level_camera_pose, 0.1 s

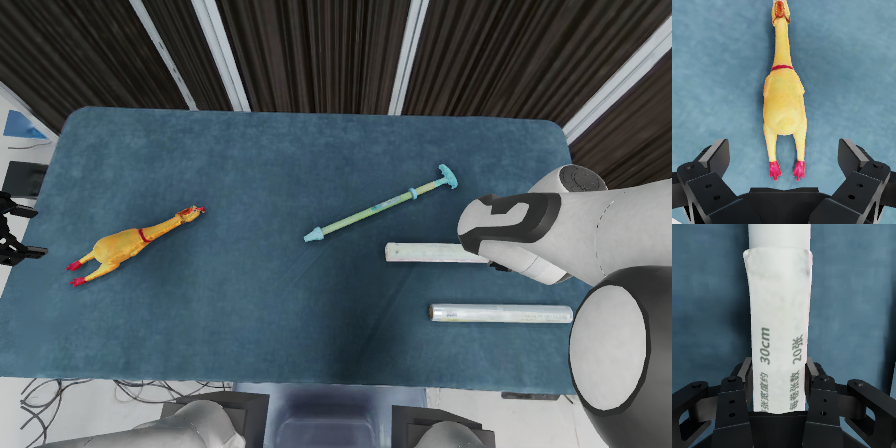R 354 795 257, -1 100 0, -2 0 -100, 36. L -579 642 249, 30 94 16, 49 0 -87, 85. Camera 844, -1 92 38, 100 1 0
R588699314499600500498500400036 L355661312530594516549500413085

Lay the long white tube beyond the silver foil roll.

R590702316500600500499500400000 L355660312530594516549500413085
